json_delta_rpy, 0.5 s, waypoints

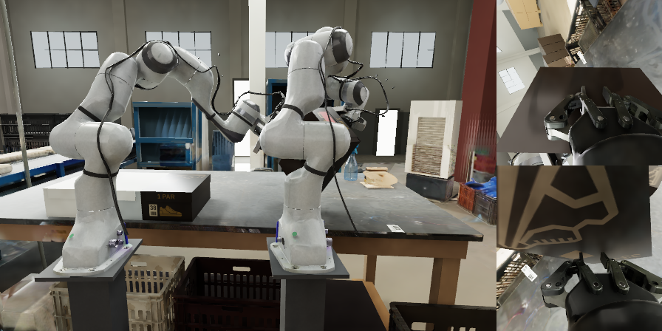R 428 -496 248, -38 53 -76, 87 48 -10, 44. L 355 -368 248, -35 -77 -53, 54 30 -79, 44. Camera -883 -130 437, 98 -2 -19, -2 -100 0

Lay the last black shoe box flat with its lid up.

{"right": {"position": {"x": -52.2, "y": 48.1, "z": 7.2}, "rotation": {"roll": -6.7, "pitch": 26.3, "yaw": 18.2}}, "left": {"position": {"x": -5.7, "y": -6.6, "z": 13.8}, "rotation": {"roll": -12.2, "pitch": 19.4, "yaw": 19.2}}}
